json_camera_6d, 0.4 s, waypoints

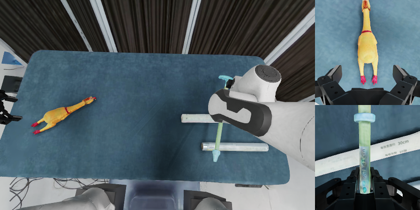R 294 40 764, -2 39 92, 96 27 -9, 16. L -574 17 693, 31 21 93, 49 81 -34, 85. Camera 844, -1 -38 -92
{"right": {"position": [0.294, 0.040, 0.764], "rotation": [0.284, -0.880, 0.380, 0.959, 0.269, -0.092], "gripper": 0.016}, "left": {"position": [-0.574, 0.017, 0.693], "rotation": [0.818, -0.556, -0.148, 0.486, 0.806, -0.339], "gripper": 0.085}}

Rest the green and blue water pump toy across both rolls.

{"right": {"position": [0.352, 0.079, 0.759], "rotation": [0.052, -0.922, 0.383, 0.999, 0.046, -0.026], "gripper": 0.000}, "left": {"position": [-0.574, 0.017, 0.693], "rotation": [0.818, -0.556, -0.148, 0.486, 0.806, -0.340], "gripper": 0.085}}
